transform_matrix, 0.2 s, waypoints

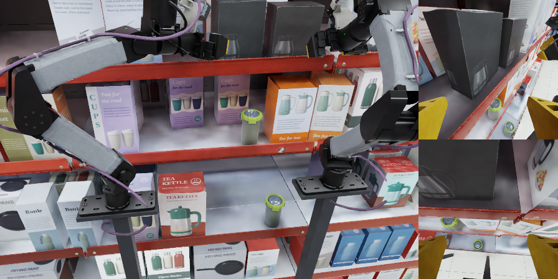R 176 -309 348, 78 6 -62, 7 -100 0, 93. L 188 31 386, 61 -77 -16, -78 -62 0, 92. Camera -638 152 607, 83 -12 -54, -14 -99 1
right matrix: 0.622 0.073 0.779 0.176 0.044 -0.997 0.058 -0.309 0.782 -0.001 -0.624 0.348; gripper: 0.093
left matrix: 0.099 -0.785 0.612 0.188 -0.128 -0.620 -0.775 0.031 0.987 -0.001 -0.161 0.386; gripper: 0.092

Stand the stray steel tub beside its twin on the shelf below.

right matrix: 0.607 0.022 0.795 0.181 0.002 -1.000 0.026 -0.271 0.795 -0.014 -0.606 0.290
left matrix: 0.099 -0.787 0.610 0.188 -0.128 -0.618 -0.776 0.031 0.987 -0.001 -0.161 0.386; gripper: 0.093
